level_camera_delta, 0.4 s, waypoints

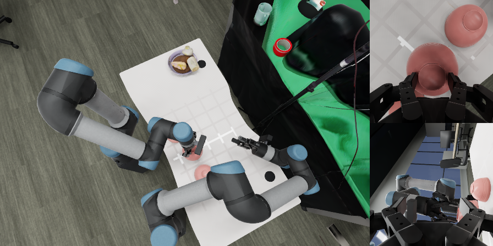R 252 1072 222, -91 -17 37, -14 98 10, 85. L 24 1126 187, 14 99 -7, -36 -1 -93, 50. Camera 1267, -1 96 28, 100 1 0

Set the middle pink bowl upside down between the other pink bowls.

R500500500500500500501 L495563493505500510461
